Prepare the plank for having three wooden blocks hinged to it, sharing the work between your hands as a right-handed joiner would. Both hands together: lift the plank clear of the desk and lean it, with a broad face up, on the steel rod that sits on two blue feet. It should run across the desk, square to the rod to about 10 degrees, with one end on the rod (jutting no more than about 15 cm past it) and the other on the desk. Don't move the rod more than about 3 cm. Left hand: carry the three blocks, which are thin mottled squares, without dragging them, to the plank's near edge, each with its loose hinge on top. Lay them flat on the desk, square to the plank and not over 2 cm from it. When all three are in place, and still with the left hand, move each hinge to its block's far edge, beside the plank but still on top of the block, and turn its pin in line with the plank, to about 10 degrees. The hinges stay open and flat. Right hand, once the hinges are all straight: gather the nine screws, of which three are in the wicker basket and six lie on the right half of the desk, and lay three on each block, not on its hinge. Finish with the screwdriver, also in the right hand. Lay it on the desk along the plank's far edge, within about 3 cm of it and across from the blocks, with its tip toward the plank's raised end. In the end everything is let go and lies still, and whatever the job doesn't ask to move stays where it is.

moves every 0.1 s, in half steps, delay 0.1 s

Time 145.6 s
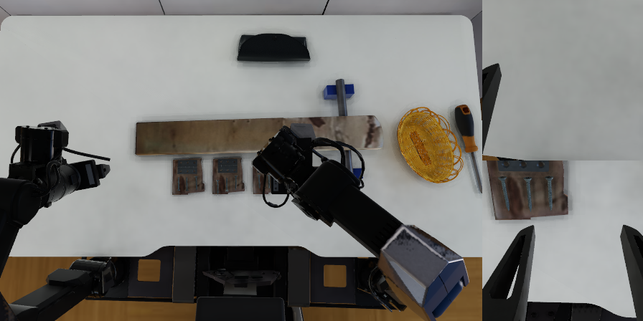C581 R525684274499598521600501500052 L417682275496597526598500518094

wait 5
R503502503
R510502512497498501500
R518502526495498502500
R530504541495500502500
R542506554494500504500
R556508563493500508500
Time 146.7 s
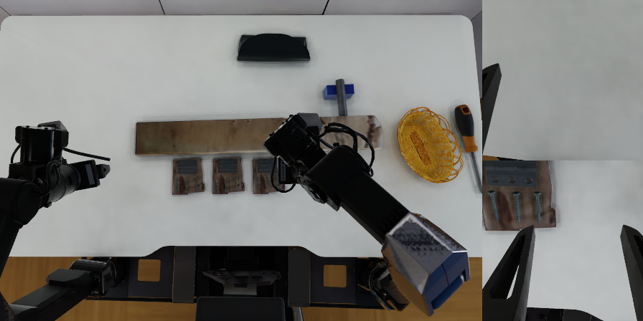C581 R530685280497598518600503504052 L417682275496597526598500518094

R569506572494502511500
R583506577496502511500
R595506579497502514500
R610506578501502515500
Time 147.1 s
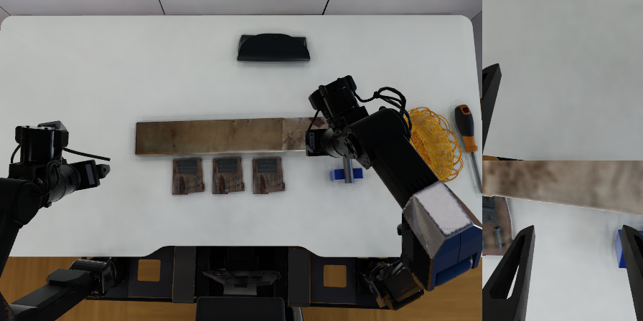C581 R544686294488598514599511507052 L417682275496597526598500518094

R626504576505504517500
R637504569509504516500
R648502561512504515500
R655502548516504514500
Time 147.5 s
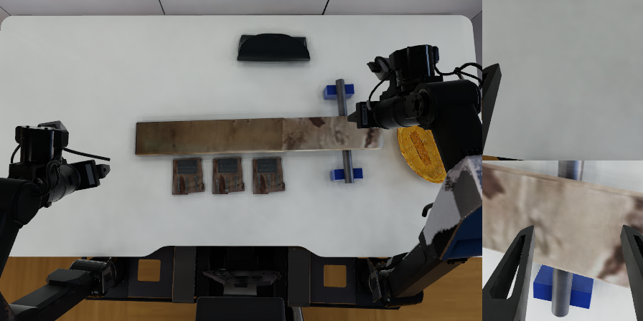C581 R568686307476595519597522511052 L417682275496597526598500518094

R660502535519504513500
R661500520520506509500
R658498511521506506500
R652498498522506504500
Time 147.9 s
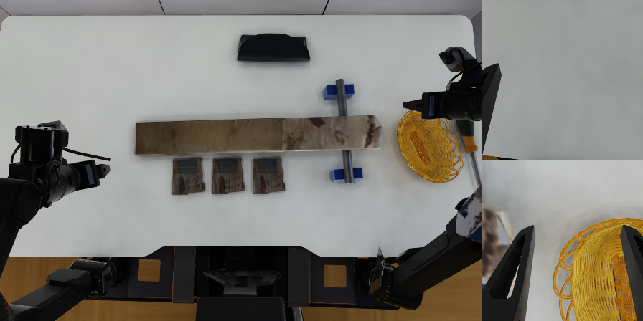C581 R598685312469589533595527516052 L417682275496597526598500518094

R641500488523506502500
R625500480521508501500
R606498477518508498500
R587498478516504497500
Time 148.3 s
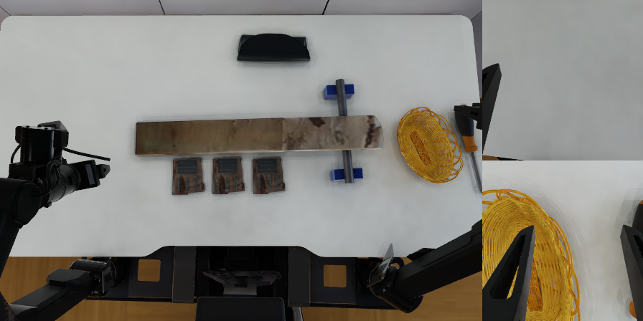C581 R622684309470583546595525518052 L417682275496597526598500518094

R564498481511504498500
R541502487507504498500
R517502495
hold
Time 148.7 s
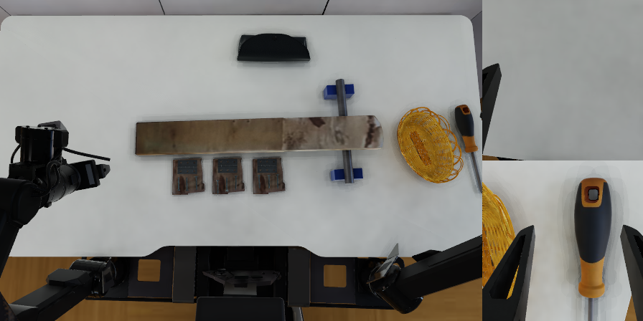C581 R631683306472581552596522517052 L417682275496597526598500518094

hold
hold
hold
R497522501
R495544502499500502500
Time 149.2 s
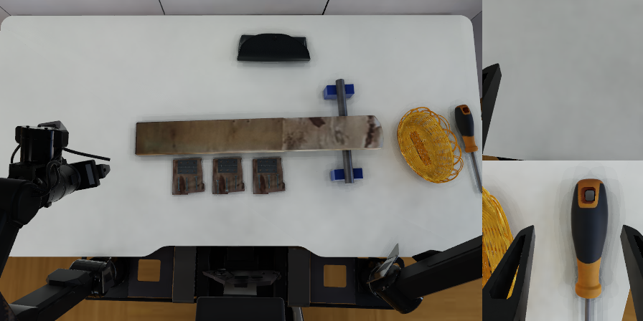C581 R631685307473580553596521518052 L417682275496597526598500518094

R492558499498502506500
R491560501498502506500
R492560499
R491560501499502504500
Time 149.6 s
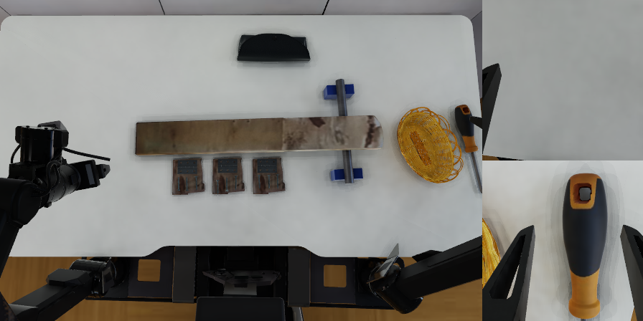C581 R631696307472580553596523517052 L417682275496597526598500518094

R492554499
R494550500
R496536501
R496530501
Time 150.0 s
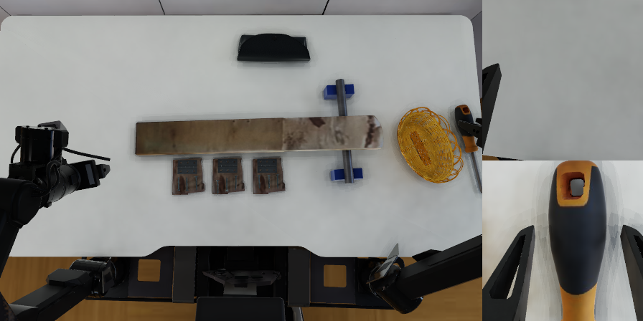C581 R631705307471580553596524516052 L417682275496597526598500518094

R496516501497500503467
R496508501497500503467
R495504502499500502479
R496504501499500502487
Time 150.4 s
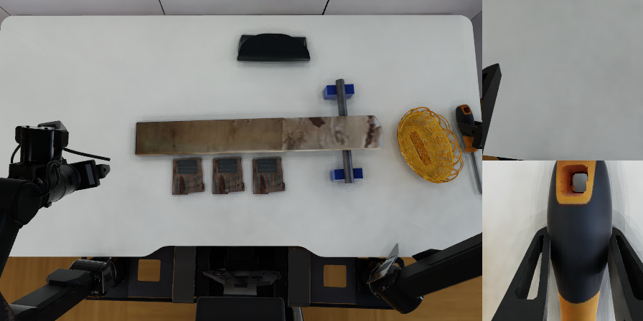C581 R630706306470580552596525516033 L417682275496597526598500518094

R497502501500500500487
R497502501500500500487
R497480501
R497460501
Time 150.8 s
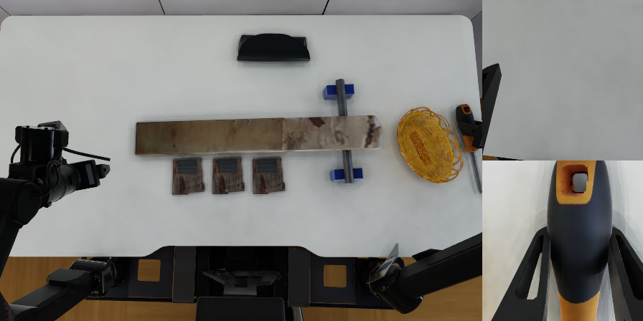C581 R630706306470580552595526515033 L417682275496597526598500518094

R499442502
R505426504
R503446503
R505472504
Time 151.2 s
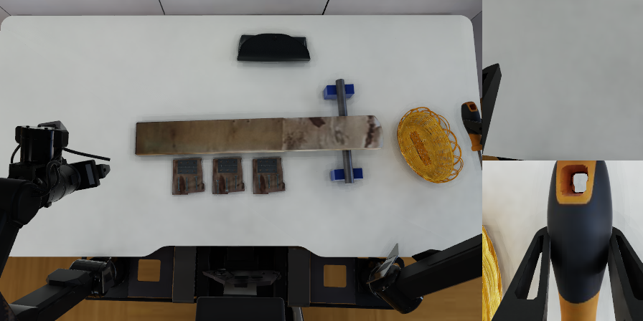C581 R630697307470580551595526515033 L417682275496597526598500518094

R502490501
R502492501
R502492501
R502494501
R502494501
R502494501
R502496501
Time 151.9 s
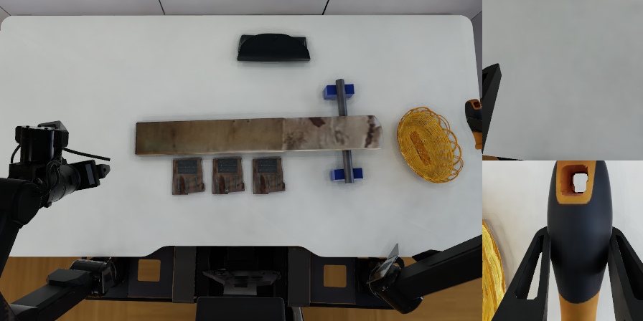C581 R630696307470580552595526515033 L417682275496597526598500518094

hold
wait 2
R485478501500494500490
R470456502501490498490
R450450507502484494490
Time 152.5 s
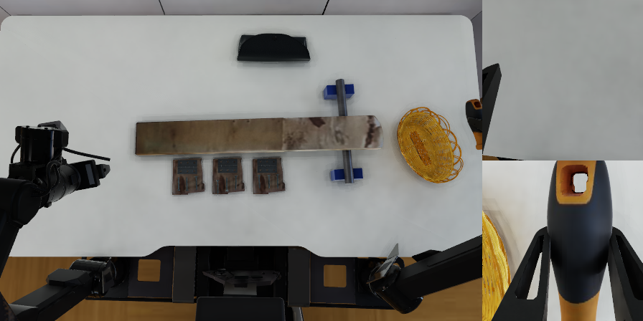C581 R629694306469580551595527516033 L417682275496597526598500518094

R435456508503478492490
R427470507502474494490
R425480507502474494490
R423490506502476494490
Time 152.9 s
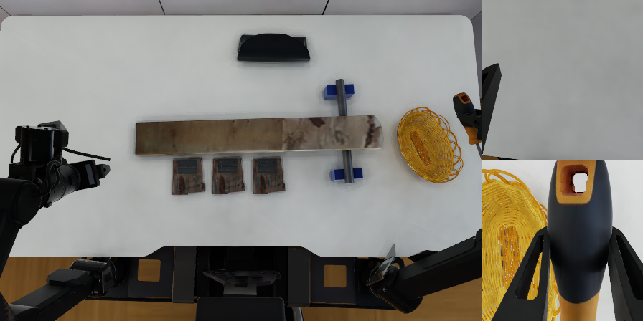C581 R616686308464581547592522531033 L417682275496597526598500518094

R420494505502474494490
R420498503504474495490
R421498505504474495490
R422500503502474494490
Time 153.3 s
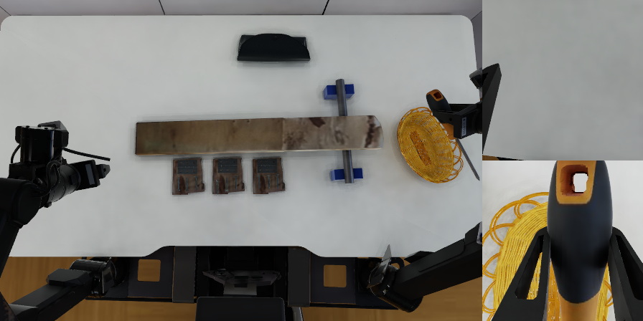C581 R601686309459581542587520546033 L417682275496597526598500518094

R421500505502474494490
R420502505504474495490
R420502505504474495490
R422502503504474495490
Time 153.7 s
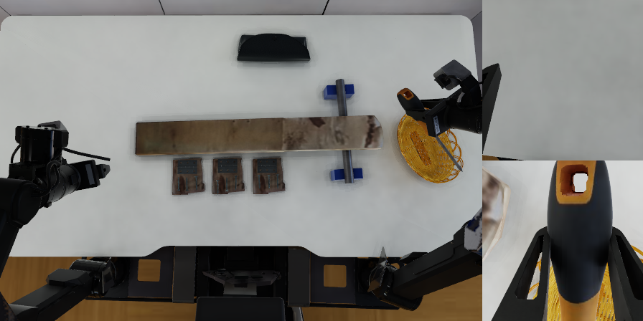C581 R586685310455582537579516560033 L417682275496597526598500518094

R422500503504474495490
R422502503504474495490
R420502503504472495490
R420502503504472495490
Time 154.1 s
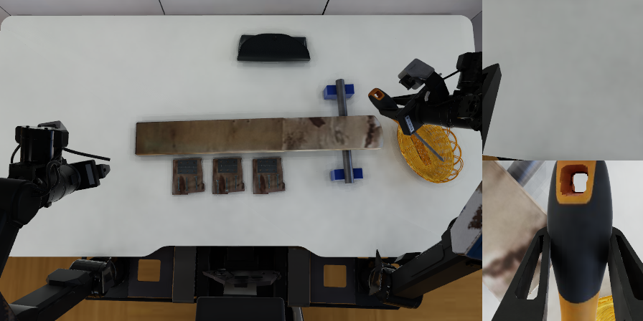C581 R571685311452582531568513572033 L417682275496597526598500518094

R421504505503474497490
R423506508503474497490
R423508506503474497490
R421508505503474497490
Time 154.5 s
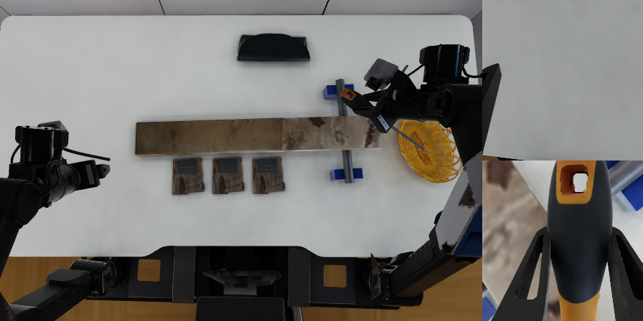C581 R557685312449582526555509583033 L417682275496597526598500518094

R421508505501474496490
R421510505501474496490
R421512505503474497490
R421516505503474497490
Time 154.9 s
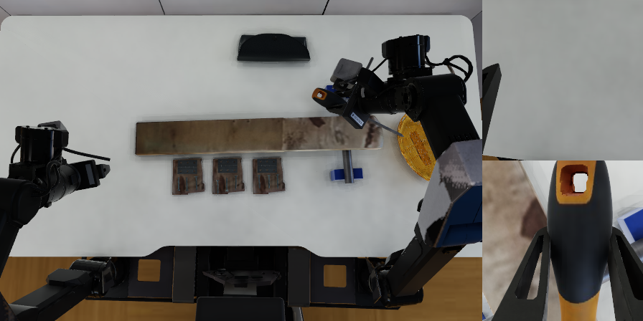C581 R544684313447582520543506590033 L417682275496597526598500518094

R421516505503474497490
R421516505503474497490
R422520503501474496490
R423524506501474496490
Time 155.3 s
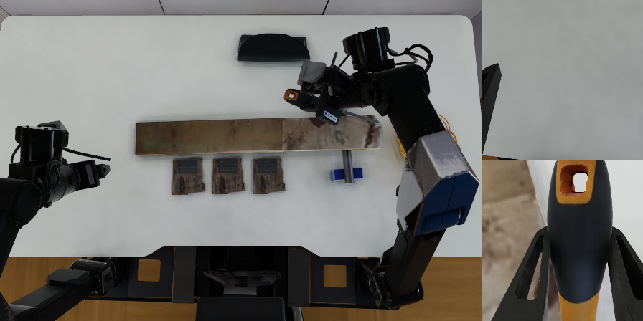C581 R528685314445582513526501597033 L417682275496597526598500518094

R423530506503476497490
R425536507501484498490
R425540502499492497490
R427544503
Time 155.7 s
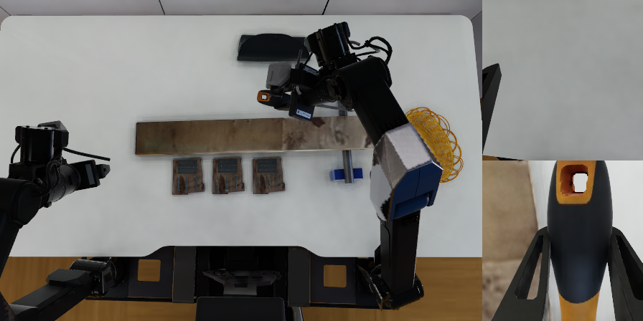C581 R515688315444582510516499599033 L417682275496597526598500518094

R427546503500496500490
R428546504
R433546503502498501490
R454532502
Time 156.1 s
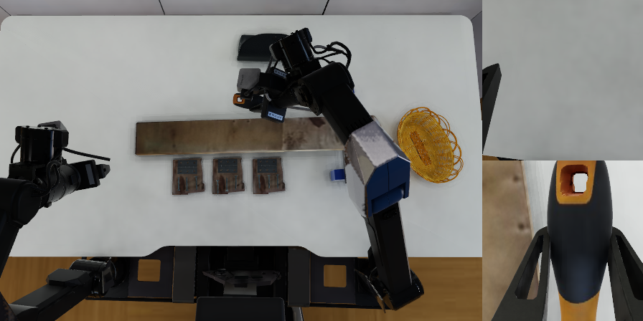C581 R500695316443582510515498599033 L417682275496597526598500518094

R464534500
R468536501
R464534504
R472528500
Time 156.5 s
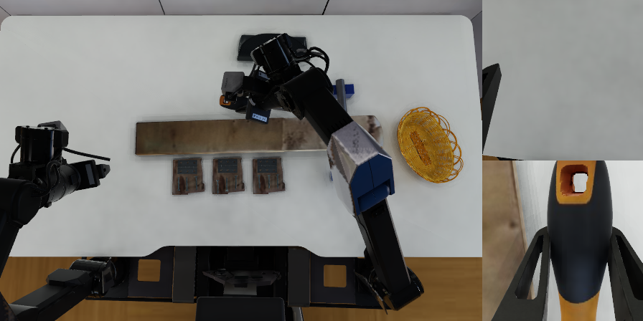C581 R495699317443582510515498599033 L417682275496597526598500518094

R480528501
R487526502499500497490
R487526500
R487524500496498499490
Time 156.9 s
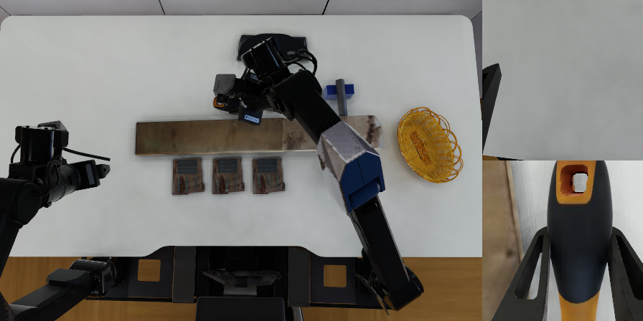C581 R492703317444582509515499599033 L417682275496597526598500518094

R489524500
R491524501
R490524498497500497490
R492518497
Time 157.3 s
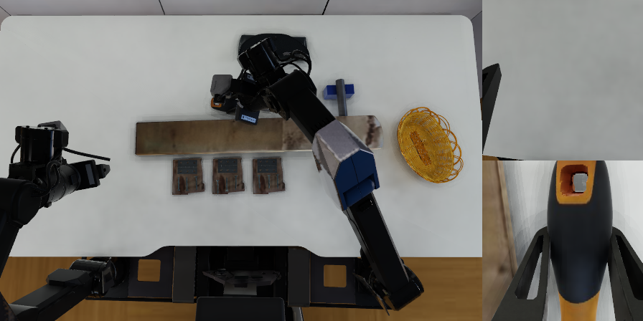C581 R490705317444582509514499599033 L417682275496597526598500518094

R494514498
R498510499
R498506499
R498506499
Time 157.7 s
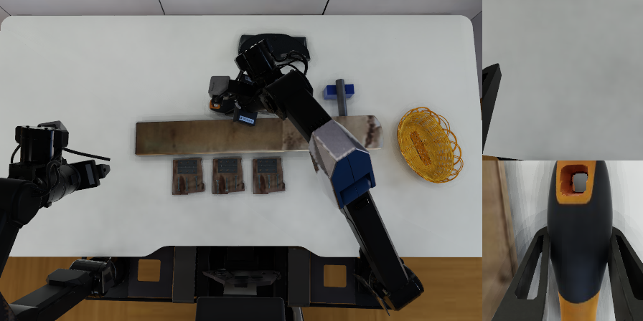C581 R490706317444583508514500599033 L417682275496597526598500518094

R498506499
R499506497
hold
hold
hold
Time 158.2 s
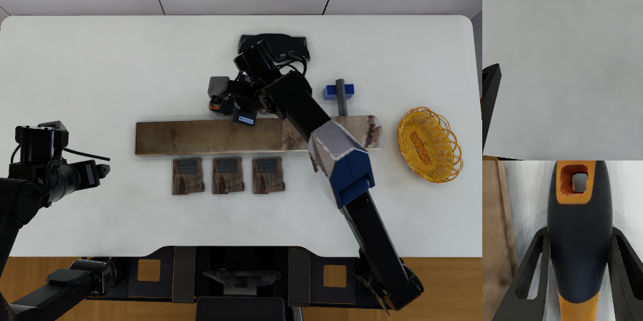C581 R489707317444583508514500599033 L417682275496597526598500518094

hold
R499500502502500501509
R500502500
R500502500500500500514
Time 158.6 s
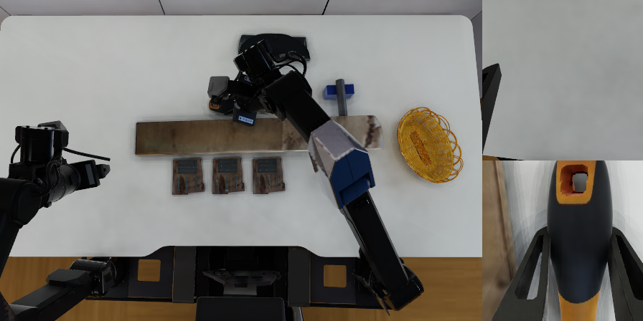C581 R489707317444582508514499599034 L417682275496597526598500518094

R502500501498500499506
R508492501
R515484501
R527468501
